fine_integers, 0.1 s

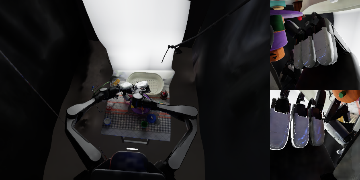R 445 -48 175, 1 18 -98, -99 15 1, 67, tips 33 117 73, 36 25 80, 22 74 7, 37 72 -7, 50 71 -23. L 480 14 90, -47 -73 -50, 84 -54 0, 19, tips 25 -93 77, 25 -47 78, 19 -76 9, 34 -74 0, 49 -77 -18. Camera -94 -8 1162, 52 1 -86, 4 -100 1
44516,-4807,17534,-19666,22798,1897,6701,3338,11739,7302,3559,2481,7992,2187,7422,668,3745,7222,-657,4961,7147,-2258,47989,1433,8993,20797,11384,-12033,1887,2502,-9301,7678,2489,-4672,7809,1898,-7582,899,3439,-7424,13,4877,-7724,-1837

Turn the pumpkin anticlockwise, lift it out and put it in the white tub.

44172,-3458,16373,-20017,22378,1914,6399,3336,11753,7302,3557,2471,7993,2188,7422,668,3745,7222,-657,4961,7147,-2258,47909,1209,8890,20822,11429,-12007,0,2503,-9289,7669,2490,-4679,7807,1897,-7582,897,3439,-7424,13,4877,-7724,-1838
